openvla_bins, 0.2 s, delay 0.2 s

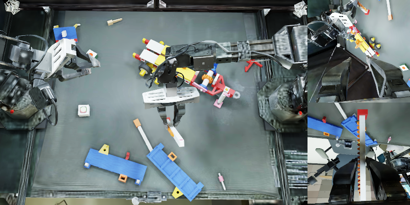R 49 65 833, 2 79 61, 99 -11 10, 15. L -153 -87 710, 74 14 66, -67 32 67, 31. Camera 993, 0 -35 -93

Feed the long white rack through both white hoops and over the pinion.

117 127 120 113 133 132 0 135 132 123 151 134 145 136
